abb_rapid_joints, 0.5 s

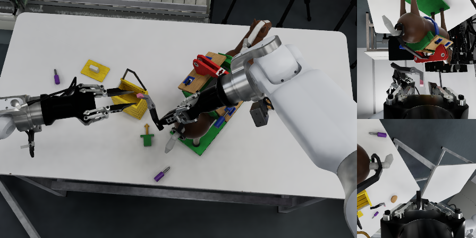R joints 79 69 -129 85 -52 27 66, 464 11 308, -17 78 -60, -73 30 61, 9. L joints -78 -37 128 -99 74 24 -48, 507 83 342, 26 -95 -17, 96 26 6, 27. Camera 184 -41 1081, 35 1 -94, 4 -100 0
T_ROB_R: MoveAbsJ [78.5,69.2,-129.4,84.8,-51.5,27.5,66.0], vmax, fine, tool0;
T_ROB_R: g_MoveTo 8.9;
T_ROB_L: MoveAbsJ [-78.4,-37.1,128.0,-99.5,74.5,24.0,-48.0], vmax, fine, tool0;
T_ROB_L: g_MoveTo 27.0;

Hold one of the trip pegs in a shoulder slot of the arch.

T_ROB_R: g_MoveTo 0.0;
T_ROB_L: MoveAbsJ [-75.2,-38.1,123.7,-99.2,75.2,22.5,-45.8], vmax, fine, tool0;
T_ROB_L: g_MoveTo 28.1;
